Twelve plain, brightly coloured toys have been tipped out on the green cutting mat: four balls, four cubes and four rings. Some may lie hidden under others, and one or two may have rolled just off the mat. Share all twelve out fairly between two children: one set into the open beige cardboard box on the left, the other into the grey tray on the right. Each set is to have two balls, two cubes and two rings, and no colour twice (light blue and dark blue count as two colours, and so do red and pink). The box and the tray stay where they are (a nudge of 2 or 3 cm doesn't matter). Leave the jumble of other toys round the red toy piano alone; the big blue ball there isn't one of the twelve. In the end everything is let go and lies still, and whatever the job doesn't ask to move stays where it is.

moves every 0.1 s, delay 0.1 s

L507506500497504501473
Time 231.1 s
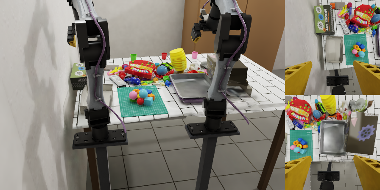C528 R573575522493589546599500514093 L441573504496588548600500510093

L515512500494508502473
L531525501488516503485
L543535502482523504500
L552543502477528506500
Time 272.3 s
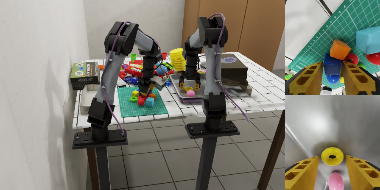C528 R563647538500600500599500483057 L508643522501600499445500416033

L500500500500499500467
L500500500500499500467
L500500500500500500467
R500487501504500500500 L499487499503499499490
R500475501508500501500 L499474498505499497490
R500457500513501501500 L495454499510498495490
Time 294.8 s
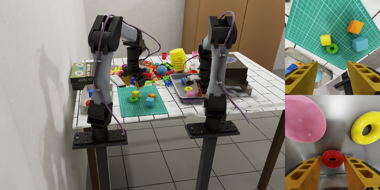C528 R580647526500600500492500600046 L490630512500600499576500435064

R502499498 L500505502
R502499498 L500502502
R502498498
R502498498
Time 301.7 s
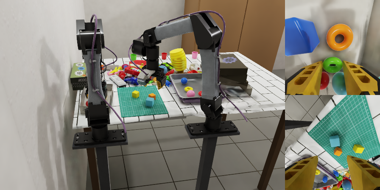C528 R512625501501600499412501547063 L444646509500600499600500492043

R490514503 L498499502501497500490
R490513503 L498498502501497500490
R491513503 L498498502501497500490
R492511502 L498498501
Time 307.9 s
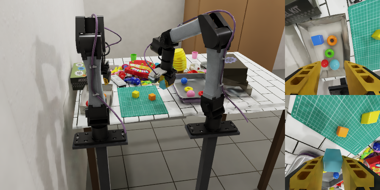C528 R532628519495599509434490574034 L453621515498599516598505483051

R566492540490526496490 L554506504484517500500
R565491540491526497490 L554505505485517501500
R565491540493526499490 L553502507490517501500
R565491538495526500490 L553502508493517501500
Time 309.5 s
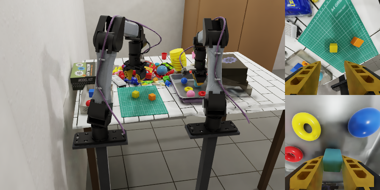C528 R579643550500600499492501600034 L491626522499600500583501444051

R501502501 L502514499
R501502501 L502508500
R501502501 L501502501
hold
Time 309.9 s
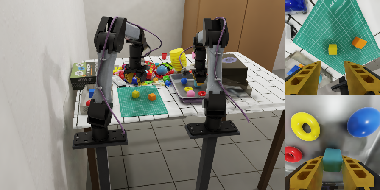C528 R579644551500600500493500600034 L492629522499600499582500443051

hold
hold
hold
hold
hold
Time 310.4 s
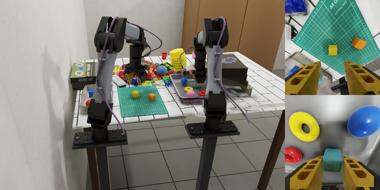C528 R579644551500600499494501600034 L492629522499600500582501443051

hold
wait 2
R500499501500500499517 L504510508504500499500
R500499501500500499517 L508521517508501497500
R500499501500500499516 L507532512505501498500
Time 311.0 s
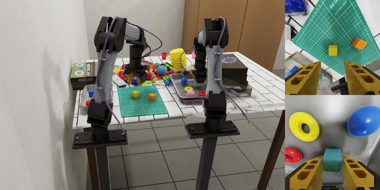C528 R579644551499600499494501600049 L492632523500600501582501443051

L505537506502501499500
L503533502
L502527500500501500500
L502517502500500500500
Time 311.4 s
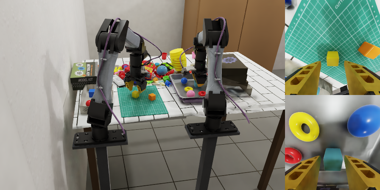C528 R579644551499600499494501600050 L492642521499600499582500443051

L502512502
L502508502
L502506501
L502503502
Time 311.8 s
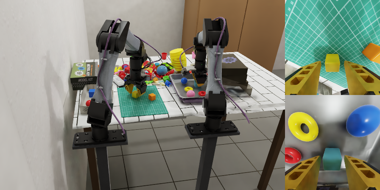C528 R579644551499600500494500600050 L492644521499600499582501443051

L502503502
L502503502
L502503501
L502503501
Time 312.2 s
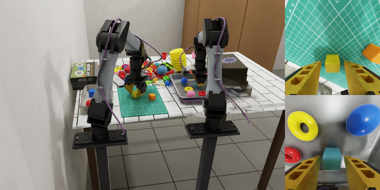C528 R579644551500600500494500600050 L492644522499600500582501443051

L501502501
hold
hold
hold
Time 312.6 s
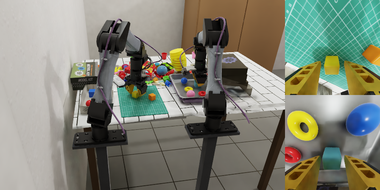C528 R579644551500600500494500600050 L493645522499600500582501443051

hold
L500500500500500500460
L500500500500500500460
L500500500500500500468
L500500500500500500472
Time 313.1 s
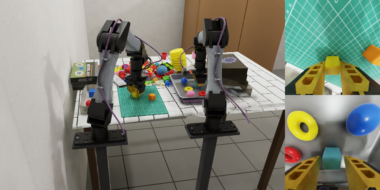C528 R579644551500600500494500600050 L493645522499600500582501443028

L500500500500500500472
L500500500500500500472
R500487498503500500500 L500488501503501499490
R500474498506501500500 L500476502507502498490
R496454497510500500500 L497458500512504496490
R493434496515499500500 L493440499516506495490
R471437483511494500500 L472440494511519497490
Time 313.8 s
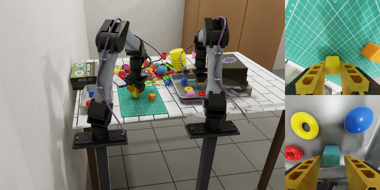C528 R579637552500600505495495600050 L492639521501600505581502441028

R450452470504488501500 L452451488502531502490
R431477456495483501500 L430474477492540507490
R427493449490482500500 L422487469486547508490
R432496447490484499500 L423493481496553508490
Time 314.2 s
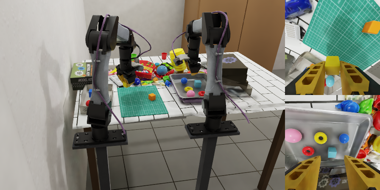C528 R557626542499600505475495597050 L472629519501600504558503418028

R435491449492485499500 L426496494506557507490
R436487451496486500500 L447514490506544503490
R436487451498486500500 L468530488503531501490
R436488451499486501500 L487533488500519501490
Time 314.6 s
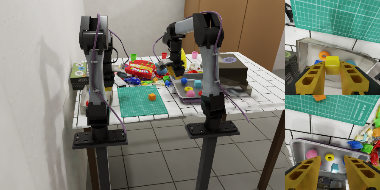C528 R536626531500600500459500591050 L455635514500600502528502404028

R437490452500486501500 L496527491500512500490
R443496463502490503500 L498517497501507500490
R447502474504493505500 L498513497499504500490
R469509483502498503500 L498507497
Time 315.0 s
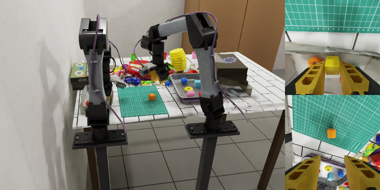C528 R516625517501600499444501583050 L455643511500600500518500402028

R486517489500500501500 L497503498
R495516495 L498500498
R498514497 L498500498
R496509500 L498500497
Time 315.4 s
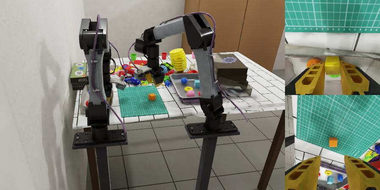C528 R514628514502600498444503583050 L455644511500600500518500402028

R496506500 L498500497
R496506500 L498500497
R497504500 L498499498
R496502500 L498499498
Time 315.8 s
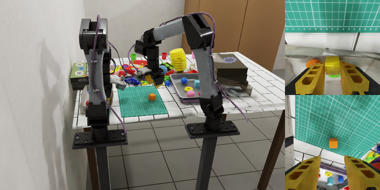C528 R514629515501600499445502583050 L454644511500600500517500401028

R497500499 L498499499
R498499499 L499499499
R499499499
hold
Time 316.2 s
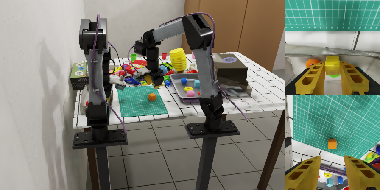C528 R513630515500600499444501583050 L454644511500600500517500401028

R500498499
R500498499
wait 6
R493510506503500503500 L500499499500500500516
R486521513506500506500 L500499499500500500516
R489532509504500504500 L500499499500500500514
R494538504502500502500
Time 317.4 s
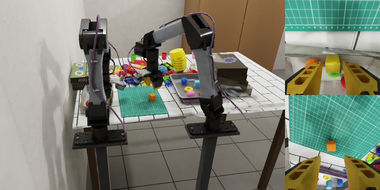C528 R512634516498600502444498583050 L454644511500600500517500401043

R498536500500500499500
R500533498498500498500
R499525499
R500519500499500499500
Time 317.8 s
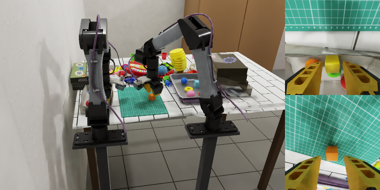C528 R513642514499600500444499583050 L454644511500600499517499401043

R500514500
R499511500
R499510500
R500510500
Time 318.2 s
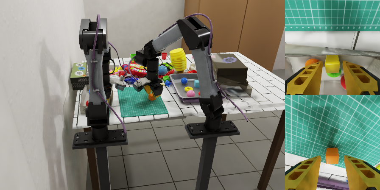C528 R513643514499600501444499583050 L454644511500600500517499401043

R500510500
R500510500
R500509499
R500505500
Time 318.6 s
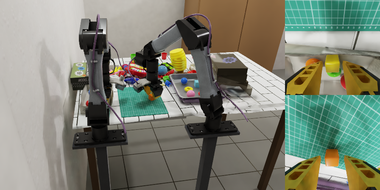C528 R513645514500600500444500583050 L454644511500600500517500401043

hold
hold
hold
R500500500500500500460
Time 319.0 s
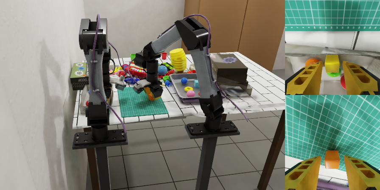C528 R513645514500600500444500583050 L454644511500600500517500401043

R500500500500500500460
R500500500500500500469
R500500500500500500474
R500500500500500500474
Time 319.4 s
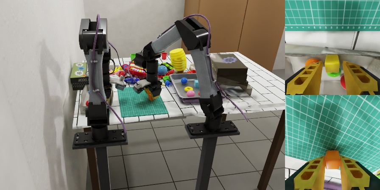C528 R513645514500600500444500583027 L454644511500600500517500401043

R500500500500500500474
R501487499503500502490 L500489501505500500500
R501473498505500505490 L500477502509500501500
R507453505509503508490 L500463501514500501500
R512434512513506511490 L500456501517500501500
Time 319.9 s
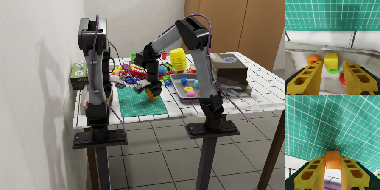C528 R513643514498600501444498583027 L454638511500600508517507402043

R535440527509514507490 L500462499512500501500
R560458536501521500490 L500470499507500501500
R577478543494525495490 L500481503503500500500
R580486542490524493490 L500483507
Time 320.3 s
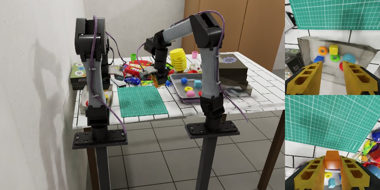C528 R526629526493599510463488592027 L454628508499599517517517403043

R577492538489521494490 L500484511504500501500
R575494536489520495490 L500486512505500501500
R574495542495520497490 L500490510504500501500
R573495551500520499490 L500491510504500500500
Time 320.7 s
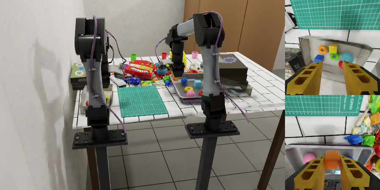C528 R550629542498600504489496599027 L454626508499598517517517403043

R561513542502516499490 L500492511504500500500
R549531531501512499490 L500492511504500500500
R528538509498505499490 L500493510504500500500
R512538499497500499490 L500496508
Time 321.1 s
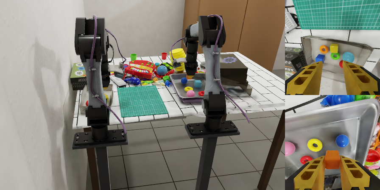C528 R568637553499600503508497600027 L454624510499598519517519403043

R505527493497498499490 L500498505
R504517495498498499490 L500499504
R504508499 L500500503
R504504501 L500500503
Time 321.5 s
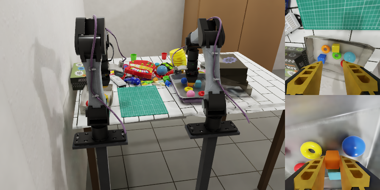C528 R568644550499600499508501600027 L454624511499598520517520403043

R504502500 L500501502
R504501500 L500501502
R504501499
R504501499
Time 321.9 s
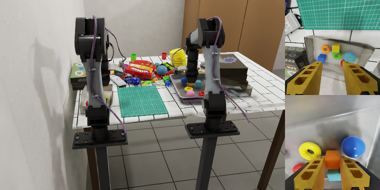C528 R568644550499600500508500600027 L454624511499598520517520403043

R504501499
R503501499
R502501500
R502501500
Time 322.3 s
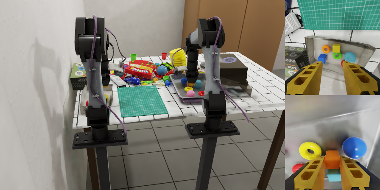C528 R568645550499600499506501600027 L454624511499598521517521404043

R502500500
R502500500
R502500500
R502500500
hold
R501500500500501500517
R501500500500501500517
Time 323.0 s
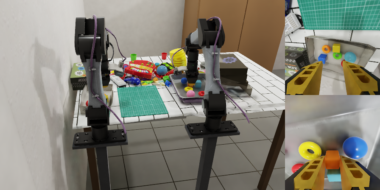C528 R568645550500600499506501600027 L454624511499598521517521404043

R501500500500501500515
hold
hold
hold
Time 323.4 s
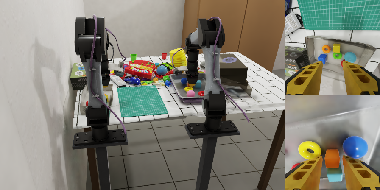C528 R568645550500600499506501600042 L454624511499598521517520404043

R500488501503500500500
R500476501507500500500
R500461500510500501500
R500446500514500501500
R499440504515500501500
R499444503512500501500
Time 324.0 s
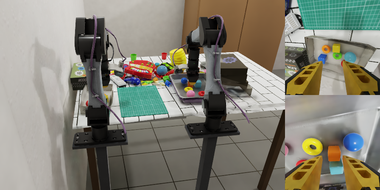C528 R569637550500600507506493600042 L454624511499598521517520404043

R499459502507500501500
R499467501504500500500
R499471501503500500500
R499474500503500500500
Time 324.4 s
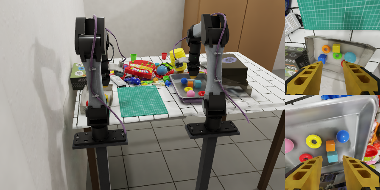C528 R569631551499599511506489599042 L454624511499598521517520404043

R499477499503500500500
R499478499503500500500
R499478500503500500500
R499478500503500501500
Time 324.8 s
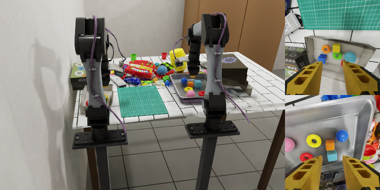C528 R569630551500599511506489599042 L454624511499598521517520404043

R499480500504500501500
R499484500503500500500
R499491499
R499498500
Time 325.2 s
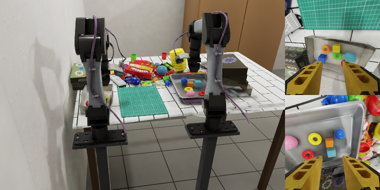C528 R569625551499599514506486599042 L454624511499598521517520404043

R499503500
R499503500
R499503500
R500503500
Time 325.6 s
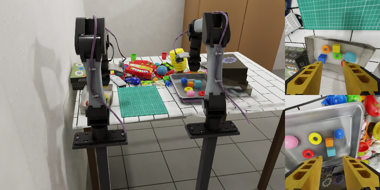C528 R569625551499599514506486599042 L454624511499598521517520404043

R500503500
R500503500
R500502500
R500502500
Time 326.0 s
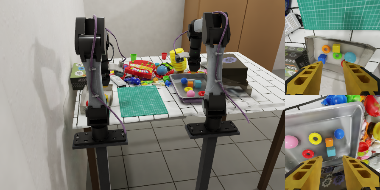C528 R569625551499599514506486599042 L454624511499598521517520404043

R500502500
R500502500
R500502500
R500502500
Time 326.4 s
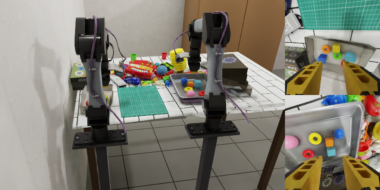C528 R569625551500599514506486599042 L454624511499598521517520404043

R500502500
R500502500
R500502500
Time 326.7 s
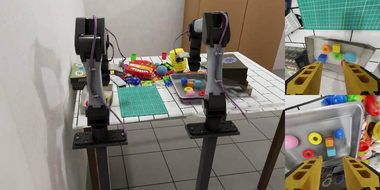C528 R569625551500599514506486599042 L454624511499598521517520404043

R500502500
R500502500
R500502500
R500502500
R500502500
R500502500
done
